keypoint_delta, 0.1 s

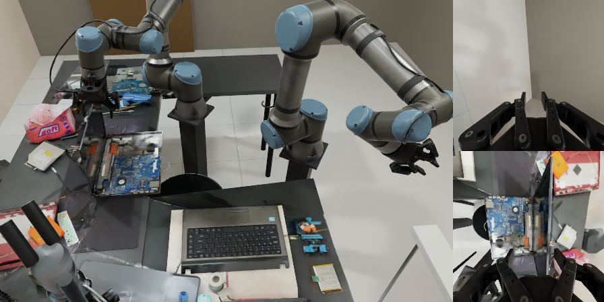R -458 803 1004, -16 99 -1, -98 -16 -9, 87. L 595 770 723, 82 57 0, 57 -82 -1, 38. Camera 1056, 0 70 72, 100 0 0

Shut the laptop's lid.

R511514502492503498493497498 L500500500497504500503496500
